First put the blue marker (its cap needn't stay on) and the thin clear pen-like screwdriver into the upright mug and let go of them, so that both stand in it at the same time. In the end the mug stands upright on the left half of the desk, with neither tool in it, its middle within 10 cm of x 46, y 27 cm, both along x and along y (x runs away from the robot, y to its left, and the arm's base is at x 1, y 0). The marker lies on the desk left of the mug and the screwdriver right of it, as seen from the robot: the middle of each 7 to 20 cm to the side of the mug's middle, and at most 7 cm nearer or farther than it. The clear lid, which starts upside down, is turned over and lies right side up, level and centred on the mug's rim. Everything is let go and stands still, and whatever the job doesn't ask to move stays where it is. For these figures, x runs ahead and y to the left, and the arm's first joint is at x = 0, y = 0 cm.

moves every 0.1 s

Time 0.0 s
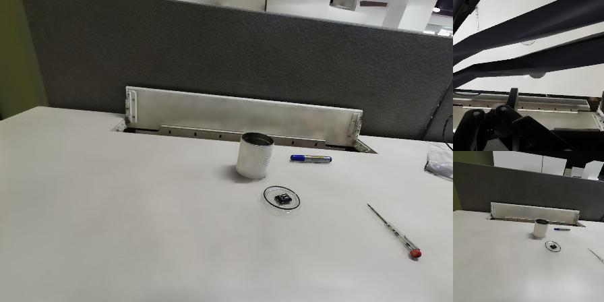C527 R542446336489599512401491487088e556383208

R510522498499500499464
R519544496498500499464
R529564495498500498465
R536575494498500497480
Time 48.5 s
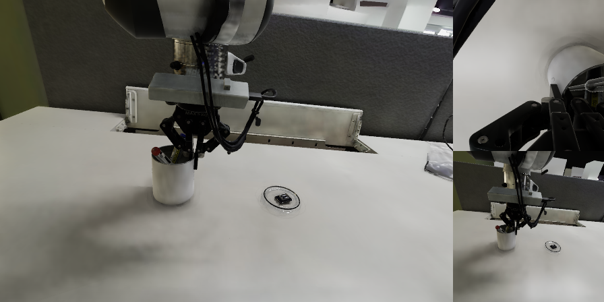C527 R490560349499600500400499497006e521409279

R503508508
R503508506
R503507503
R503507501
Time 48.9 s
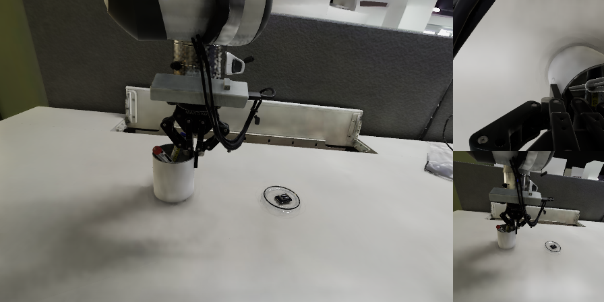C527 R490561351499600501400499496006e521409280

R503507500
R503507500
R503507500499501498522
R503507500499501498522
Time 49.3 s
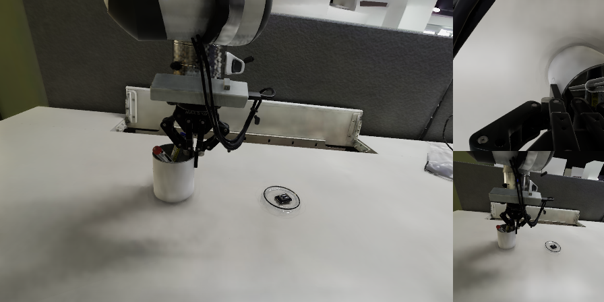C527 R490561351499600501400499496011e521409280

R503507500499501498522
R503506500499502498512
R502501500
R501497500
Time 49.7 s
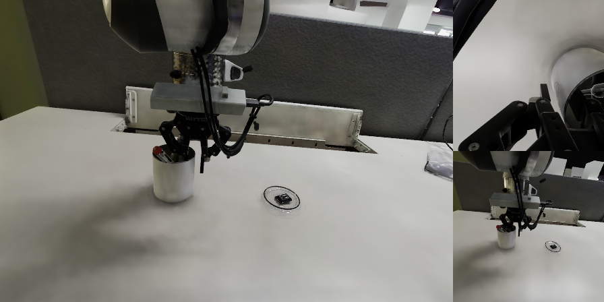C527 R490564351500600500400500497028e520411281

R501494500
R502494499
R502495498
R502495497
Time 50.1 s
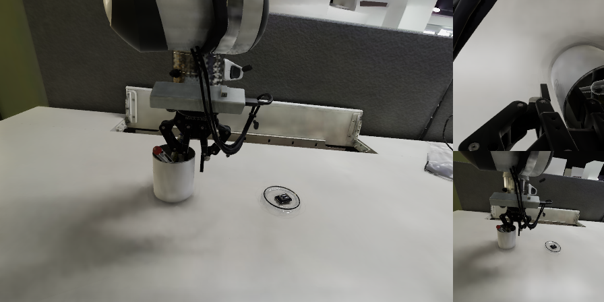C527 R490563352501600500400501497028e520411281

R502495497
R501483497
R501472497
R500462497
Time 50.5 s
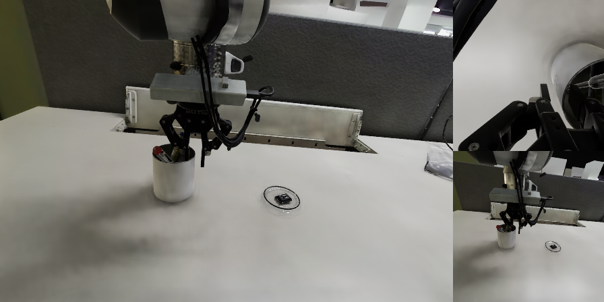C527 R490559352501600499400501497028e521409280

R501456496
R496450498503505500522
R492446500505512500522
R485449505506515500522
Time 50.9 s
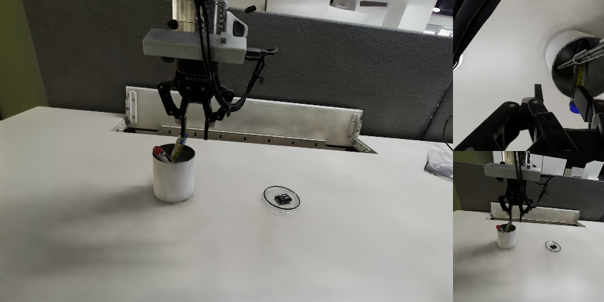C527 R489544355501600502400501505045e524402274

R480454508506516500509
R482477508505515500500
R485498509504513499500
R489516509504511499500
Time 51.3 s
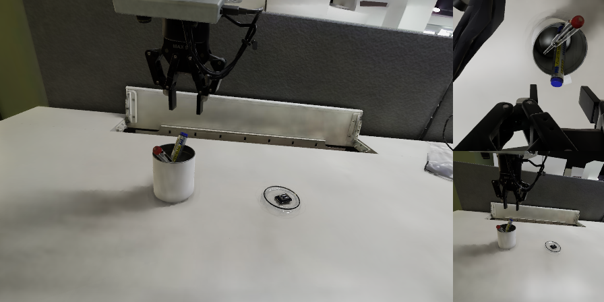C527 R484534357501600507402500519050e525398268

R492526509503509498500
R492527511503507499500
R492525512504505499500
R492519512504502500500
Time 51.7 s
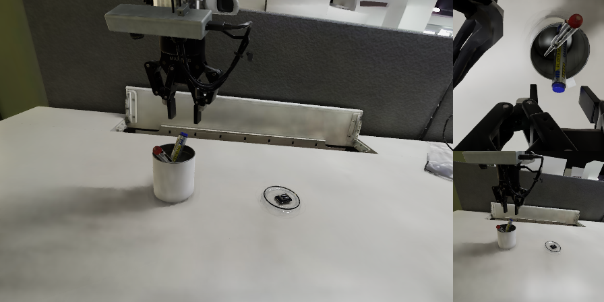C527 R484540357504600508404502528050e521401270

R493513511503501500500
R493509509
R494506508
R494506507
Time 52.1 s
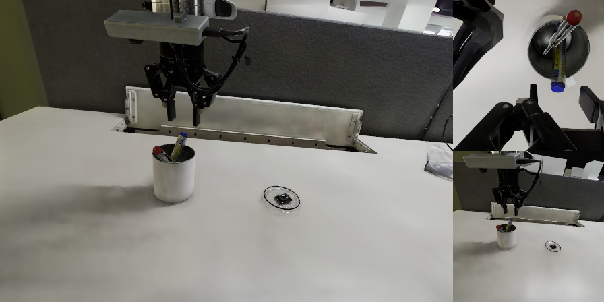C527 R483541358504600508404502529050e520402270

R494507507
R495507506
R496507505
R498505503
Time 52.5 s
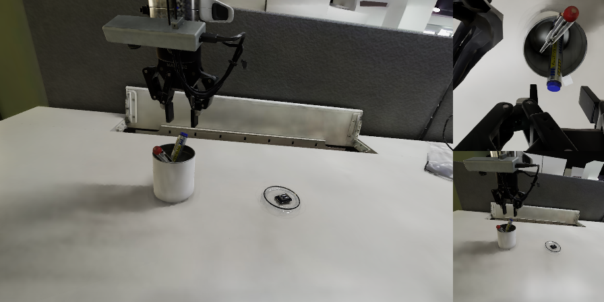C527 R482542359504599510404501529050e519403271

R499502501
hold
R500497499
R500497499
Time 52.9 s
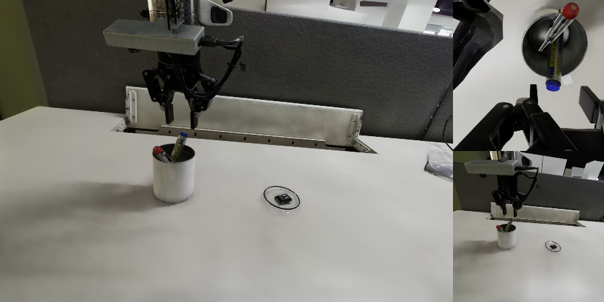C527 R482543360505599510404501529050e518404272

R500497498
R500498497
R500498497
R500498497
R500498497
R500498497
R500498497
R500498497
R500499497
R501500497
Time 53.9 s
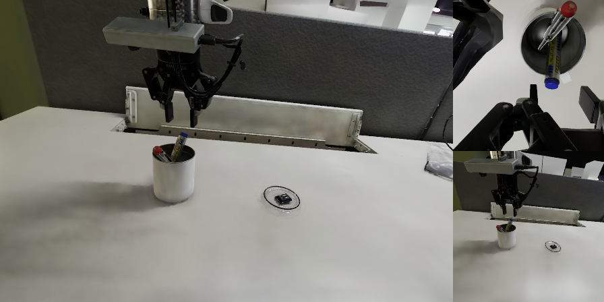C527 R482542360504599511404501529050e519404271

R501500496
R501500497
R501500497
hold
